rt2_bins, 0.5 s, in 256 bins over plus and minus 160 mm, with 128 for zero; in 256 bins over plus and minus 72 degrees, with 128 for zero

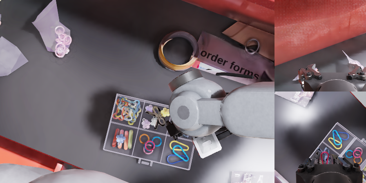R 276 -72 33, 4 -4 -100, -73 68 -5, 31. L 300 454 204, 75 -29 -59, -40 -92 -5, 89. Camera 118 -14 1052, 19 7 -98, 36 -93 0

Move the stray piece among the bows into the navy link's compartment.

0 128 128 127 128 128 128 210 128 128 128 128 128 128 0
